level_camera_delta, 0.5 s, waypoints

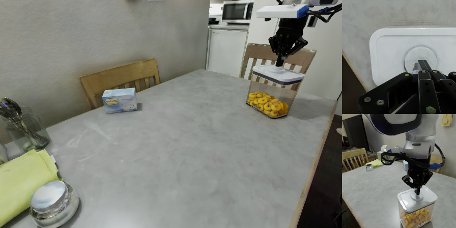R 388 173 605, 0 100 0, -36 0 93, 0. Camera 365, -1 53 85, 100 3 0

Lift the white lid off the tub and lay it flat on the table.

R500502497500499500540
